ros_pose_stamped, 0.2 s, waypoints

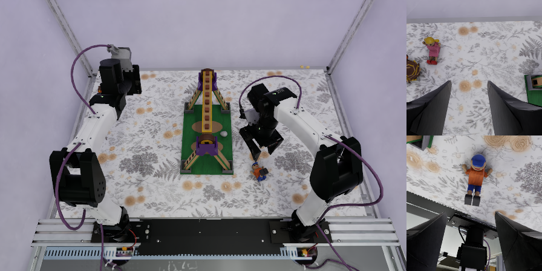R 237 -179 130, -6 11 -99, 48 -87 -13, 62. L 489 287 222, 91 -2 -41, -3 -100 -2, 48. Camera -169 11 944, 51 1 -86, 1 -100 -1
right_pose: {position: {x: 0.2373, y: -0.1792, z: 0.1302}, orientation: {x: -0.966, y: -0.250, z: 0.015, w: 0.063}}
right_gripper: {position: 0.0622}
left_pose: {position: {x: 0.4888, y: 0.2871, z: 0.2221}, orientation: {x: 0.840, y: -0.015, z: 0.543, w: 0.000}}
left_gripper: {position: 0.0478}

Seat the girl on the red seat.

right_pose: {position: {x: 0.2174, y: -0.1874, z: 0.1242}, orientation: {x: -0.968, y: -0.230, z: 0.094, w: 0.029}}
left_pose: {position: {x: 0.4987, y: 0.3071, z: 0.1621}, orientation: {x: 0.858, y: -0.010, z: 0.514, w: 0.003}}
left_gripper: {position: 0.0472}
